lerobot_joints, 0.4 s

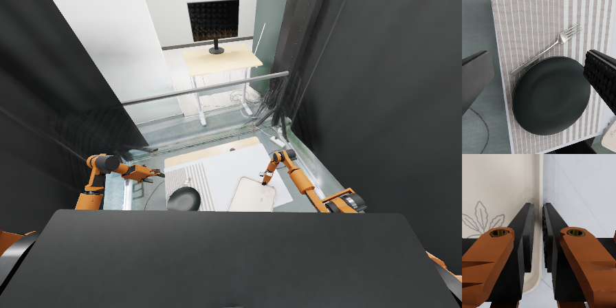R joints 132 -86 -118 -42 22 80 -53, 453 -227 24, 0 1 -100, 93 -36 0, 7. L joints -87 -78 90 -114 -28 95 -27, 405 417 182, 22 -28 -94, 27 -90 33, 72. Torso joints 14. Base. Camera 56 -1 961, 56 0 -83, 1 -100 1
{"right_j1.pos": 131.5, "right_j2.pos": -86.1, "right_j3.pos": -118.2, "right_j4.pos": -42.2, "right_j5.pos": 21.7, "right_j6.pos": 79.5, "right_j7.pos": -53.1, "right_grip.pos": 9, "left_j1.pos": -86.5, "left_j2.pos": -77.5, "left_j3.pos": 90.5, "left_j4.pos": -114.1, "left_j5.pos": -28.1, "left_j6.pos": 95.1, "left_j7.pos": -27.0, "left_grip.pos": 99, "t1.pos": 14.3, "forward.pos": 0.0, "left.pos": 0.0, "turn_left.pos": 0.0}

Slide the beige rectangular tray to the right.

{"right_j1.pos": 128.7, "right_j2.pos": -80.1, "right_j3.pos": -113.8, "right_j4.pos": -46.2, "right_j5.pos": 22.8, "right_j6.pos": 80.7, "right_j7.pos": -48.4, "right_grip.pos": 0, "left_j1.pos": -86.5, "left_j2.pos": -77.5, "left_j3.pos": 90.5, "left_j4.pos": -114.1, "left_j5.pos": -28.1, "left_j6.pos": 95.1, "left_j7.pos": -27.0, "left_grip.pos": 99, "t1.pos": 14.3, "forward.pos": -0.1, "left.pos": -0.2, "turn_left.pos": 0.0}
